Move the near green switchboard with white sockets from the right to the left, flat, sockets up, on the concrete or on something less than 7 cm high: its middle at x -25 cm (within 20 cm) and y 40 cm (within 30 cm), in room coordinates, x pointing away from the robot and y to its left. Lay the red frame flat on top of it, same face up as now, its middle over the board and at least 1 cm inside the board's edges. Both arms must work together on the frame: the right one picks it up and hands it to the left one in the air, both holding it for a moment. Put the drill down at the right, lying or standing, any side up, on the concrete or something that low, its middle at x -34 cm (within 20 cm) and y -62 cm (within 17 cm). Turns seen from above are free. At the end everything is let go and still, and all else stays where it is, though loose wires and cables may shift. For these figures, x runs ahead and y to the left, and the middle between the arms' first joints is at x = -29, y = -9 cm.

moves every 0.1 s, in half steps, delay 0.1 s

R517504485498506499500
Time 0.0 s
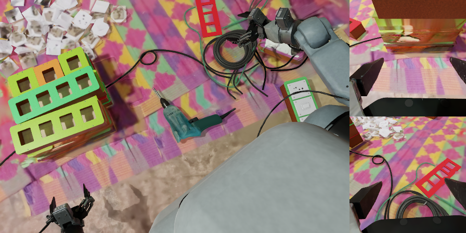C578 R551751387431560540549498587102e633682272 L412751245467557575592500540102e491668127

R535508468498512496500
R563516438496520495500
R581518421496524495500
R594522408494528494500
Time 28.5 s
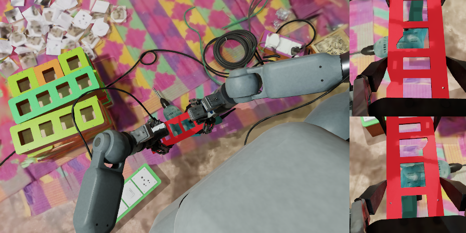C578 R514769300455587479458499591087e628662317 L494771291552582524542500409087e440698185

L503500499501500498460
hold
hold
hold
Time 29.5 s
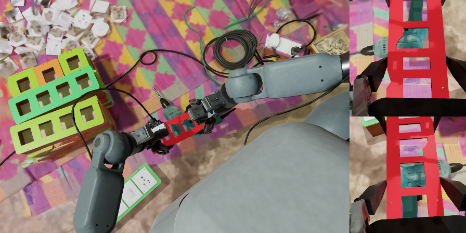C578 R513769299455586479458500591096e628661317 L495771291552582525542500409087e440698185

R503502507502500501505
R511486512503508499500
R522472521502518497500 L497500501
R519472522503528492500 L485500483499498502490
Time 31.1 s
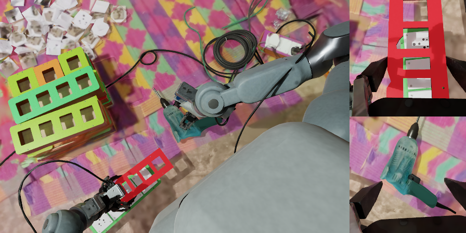C578 R512770310485599508556502583101e607671328 L457775243546581535560501420087e430661144

R472568510493546486500 L428542404497490501490
R475572503491544487500 L442536427496492502490
R472570506491542487500 L456528446496494502490
R482554505492532490500 L476512475
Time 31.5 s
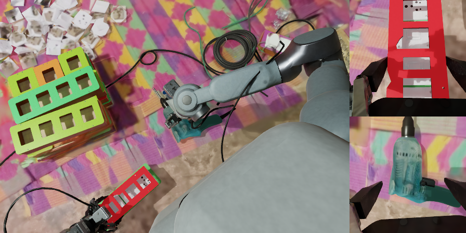C578 R505782309496600503580502561101e594681327 L445782227544582538565500424087e429653141

R489540510497522493500 L487506487
R501522510500512496500 L494500498e507504497
R502510504e494498506 L496500500e507504497
R506504506e497492508
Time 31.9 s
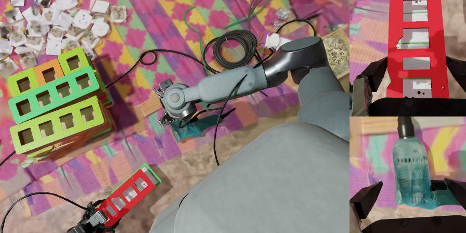C578 R503788309499600500587500549101e588685325 L443783225543582538565500424087e430653140

R505502508
R507504507
R506504506
R506504506
R506502506
R507502504
R507502504
R507504504
R507504504
R507504504
R507502504
R507502504
R505502503
R505502503
R505502503
R505502503
R505502503
R503502502
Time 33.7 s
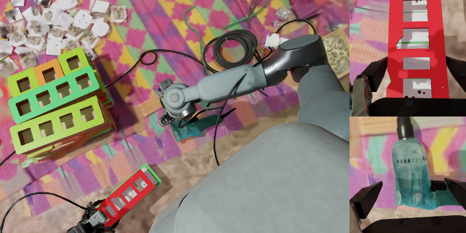C578 R503788309500600501587500549101e587685326 L443783224543582538565500424087e430653140

hold
hold
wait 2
R502500494500496500500 L500502500
R503500488500492500500 L500504500
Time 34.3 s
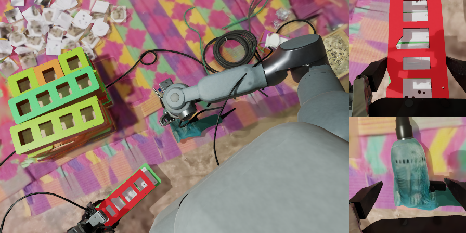C578 R503788309500600501587499550101e587685326 L443783224543582537565500424087e430653140

R501500487499492502500 L500504500
R501502487499494502500 L500506500
R503506488500494500500 L503506499
R502504489e493494507 L502504501
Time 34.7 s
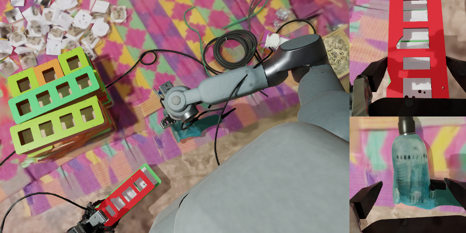C578 R504789308500600501585500553101e588684326 L443784224543582537566500425087e431654140

R498508492e492494509 L502504501
R496510500 L502506501
R497510501 L504504500
R497510501 L502504501
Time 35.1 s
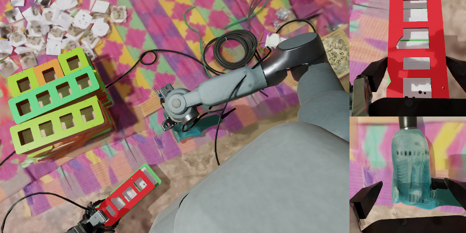C578 R504791306500600501584500555101e587684327 L443785224543582537566500425087e431655140

R497514501 L502506501
R499512497 L502504501
R498512496 L502504501
R498514496 L502506501
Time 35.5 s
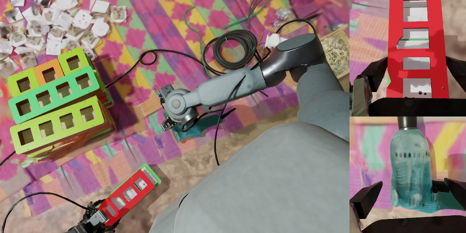C578 R504793307500600501584500555101e586685326 L443786224543582537566500425087e432656140

R499512497 L503506499
R499512497 L503504499
R497514498 L502504501
R497512498 L503504502
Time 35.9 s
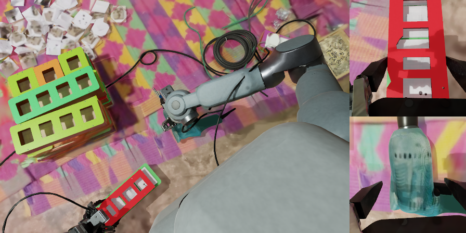C578 R504795307500600501584500555101e586685326 L443787224543582537566500425087e432657140

R499512497 L503504502
R498514499 L502506501
R499512497 L502506501
R499512497 L502504501
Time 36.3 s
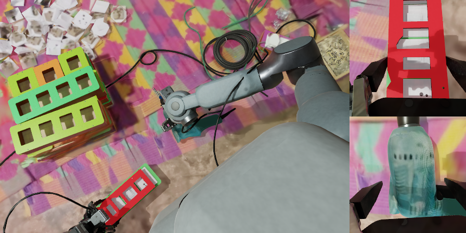C578 R504798307500600501584500555101e585686325 L443788224543582537566500425087e433658141

R498514496 L502504501
R498512496 L502504501
R498512499 L503506499
R498514499 L503506499
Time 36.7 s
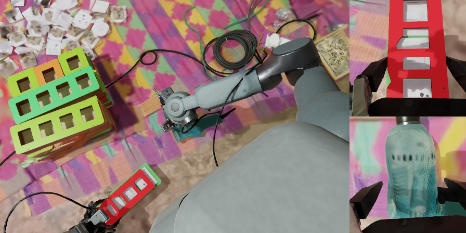C578 R504800307500600501584500555101e584687324 L443789225543582537566500425087e433659141

R499514497 L503504499
R499512497 L502502501
R498514496 L503504502
R499512497 L503504502
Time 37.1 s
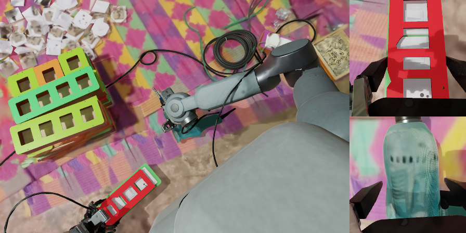C578 R504803307500600501584500555101e584688324 L443790224543582537566500425087e433660141

R499506497
hold
R497500498
R497500498
hold
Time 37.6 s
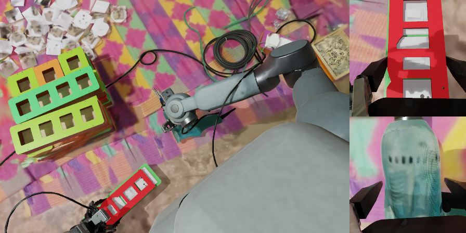C578 R504804307500600501584500555101e583688323 L443790225543582538566500425087e434661141

hold
hold
R498500499500500500460 L500498500500500500515
R498498499500500500460 L500498500500500500515
R500498500500500500460 L500498500500500500514
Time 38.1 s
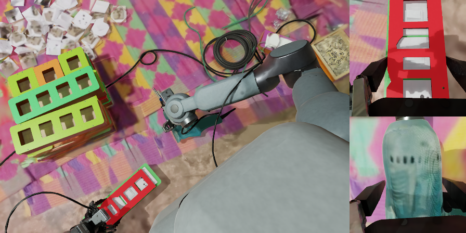C578 R504804307500600501584499555074e583688323 L443790225543582538565500424096e433660141

R497498498499500502460 L500498500500500500505
R495498497499500502460 L497480498
R495498497499500502460 L496462495
R495486497499500502460 L485436490
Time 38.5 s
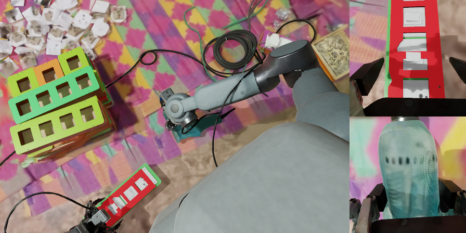C578 R504804307500600501584499555071e583688324 L443788224543582538565500424101e432657141

R495474497 L479418484
R495456497 L467416474
R487444501 L464422467
R481440504 L471446467
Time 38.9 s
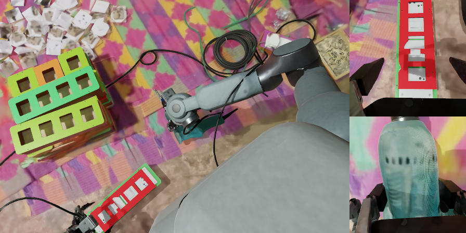C578 R507799306502600500584498555071e585686325 L435770220543582539566501425101e420635146

R480442506 L482464472
R483450504 L498484477
R485458505 L504498483
R484472506 L507504493
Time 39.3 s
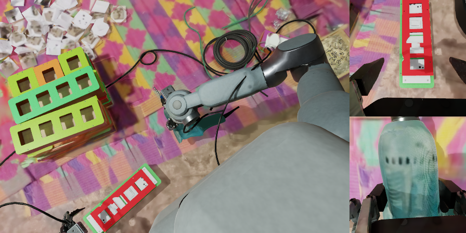C578 R506792306501600501584499555071e587684326 L432765218543582538565501424101e409618158

R484482506
R487488506
R487488506
R487488506
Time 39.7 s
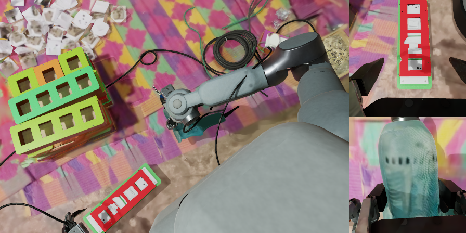C578 R505790306501600501584499555071e587684327 L433765217543582538565500424101e410619158

R490492505
R496496502
hold
hold
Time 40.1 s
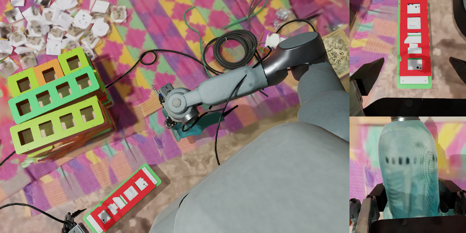C578 R504789306500600501584500555071e588683327 L433765217543582538565500424101e410619158

R510482506
R520466513500502500490
R543450530500504500490
R558440539499506502490
R586452555500506500490
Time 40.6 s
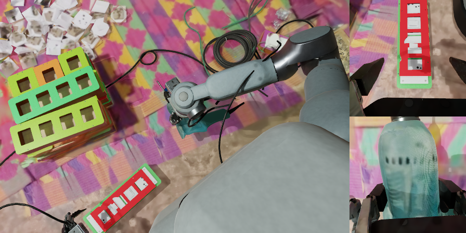C578 R513781311500600500585500552071e597676329 L433765217543582538565500424101e410619158

R599468564502508501490
R611482568500508500490
R616488567500508500490
R615494569500508500490
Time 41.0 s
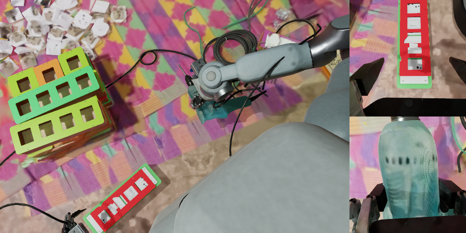C578 R534776325499600500588501547071e615661329 L433765217543582538565500424101e410619158

R617496570501508498490
R620498568501510498490
R626500567501510498490
R634502550500510496490
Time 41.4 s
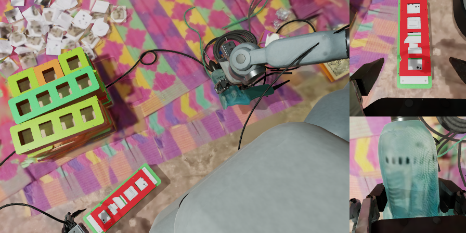C578 R556775337498600500590502543071e628645325 L433765217543582538565500424101e410619158

R639502535500510496490
R643506499499510497490
R647508475499510497490
R638510441498508496490
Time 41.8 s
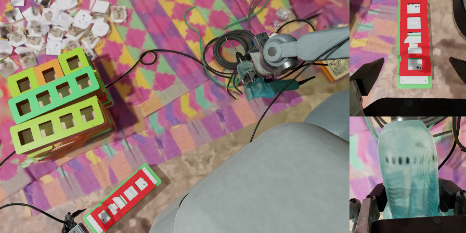C578 R581776340498600501593501537071e636630320 L433765217543582538565500424101e410619158

R623510420498508496490
R610510399498506496490
R607510393498506496490
R606518390495506497490
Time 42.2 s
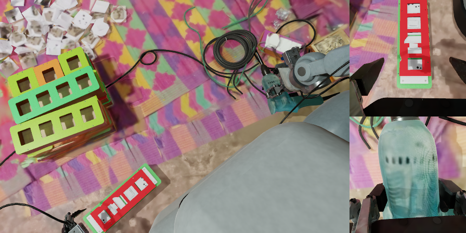C578 R599777327498600502595501533071e639621317 L433765217543582538565500424101e410619158

R607526393496504495490
R597552408496504495490
R587578420498504496490
R555588455
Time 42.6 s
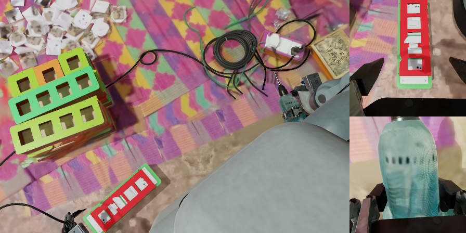C578 R615785308498600501596502529071e638622318 L433765217543582538565500424101e410619158

R538586482
R525564502
R522542502e504538486
R525528497e507524485
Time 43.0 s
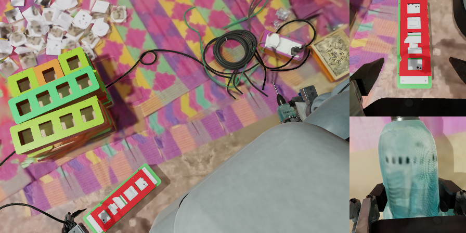C578 R617800305497600501596502529071e637637319 L433765217543582538565500424101e410619158

R524524496
R521514497
R519504496
R519502496
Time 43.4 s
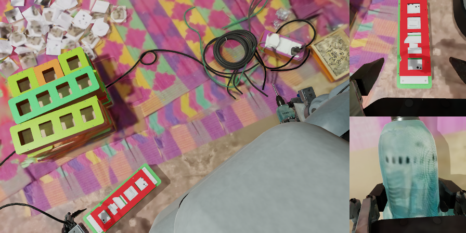C578 R618804305498600501596502529071e637640317 L433765217543582538565500424101e410619158

R519502496
R519500496
R519500496
R519502496
R519502496
R519500496
R519500496
R519502496
R519502496
R519500496
R519500496
R519502496
R519502496
R519500496
R519500496
R519502496
R519502496
R519500496
R519500496
R519502496
R519502496
R519500496
R519500496498500496532
R519500496498500496532
R518500497500500496529
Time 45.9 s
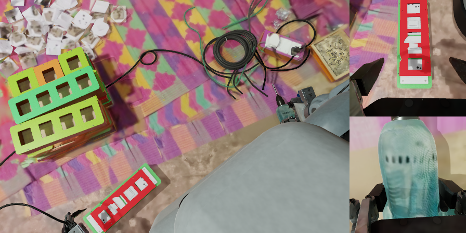C578 R618804305498600500596502529081e637640317 L433765217543582538565500424101e410619158

R517500499500500496511
R515480495
R515460495
R514430497
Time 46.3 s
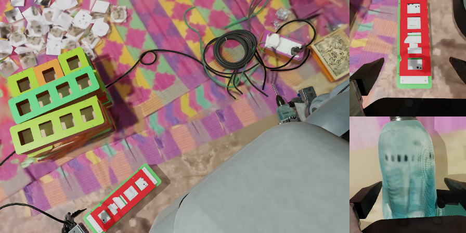C578 R619800305499600501596500529101e638635317 L433765217543582538565500424101e410619158

R510408495
R509400494
R506402490
R505424489
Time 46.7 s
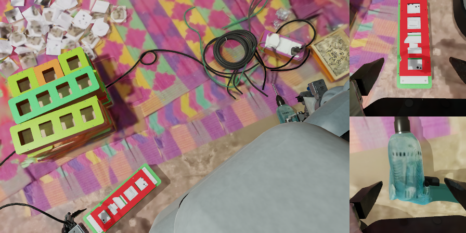C578 R620783306500600501596500529101e638621318 L433765217543582538565500424101e410619158

R506444490
R509474489
R514492493
R513500491
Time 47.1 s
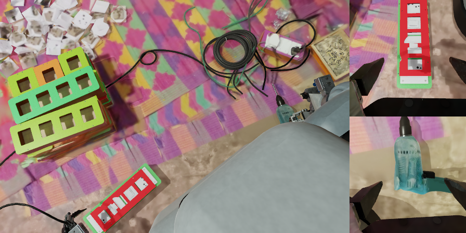C578 R619774305499600501596501529101e637611317 L433765217543582538565500424101e410619158

R514500493
R514500493
R516500494
R516500494
R518500495
R518500495
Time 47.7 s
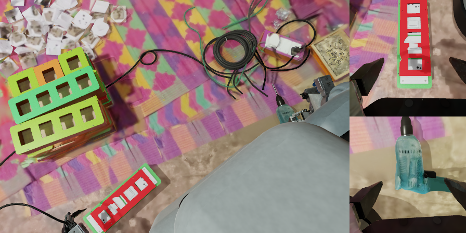C578 R618774305499600501596501529101e637611317 L433765217543582538565500424101e410619158

R515502495
R513502494
R512502496
R512500496
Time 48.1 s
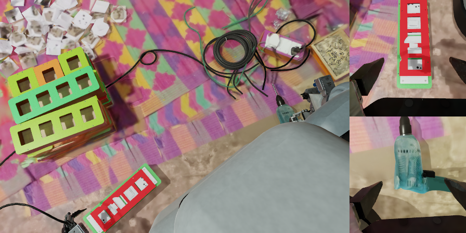C578 R619774305499600501596500529101e637610317 L433765217543582538565500424101e410619158

R512500496
R512502496
R512502496
R510502495
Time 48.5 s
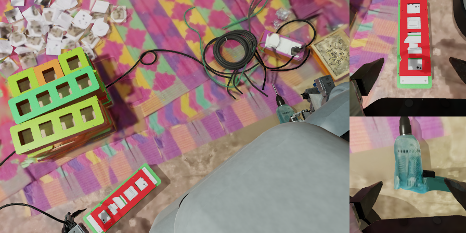C578 R619774305499600501596500529101e637610317 L433765217543582538565500424101e410619158

R510500495
R510500495
R510502495
R510502495
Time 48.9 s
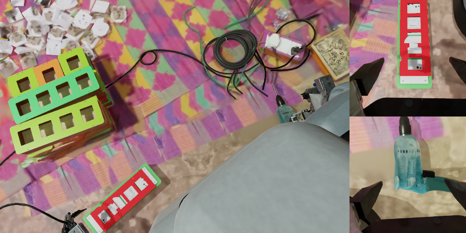C578 R619774305499600501596500529101e637610317 L433765217543582538565500424101e410619158

R510500495
R510500495
R510502495
R510502495
R510500495
R510500495
R510502495
R510502495
R510500495
R510500495
R510502495
R510502495
R510500495
R510500495
done
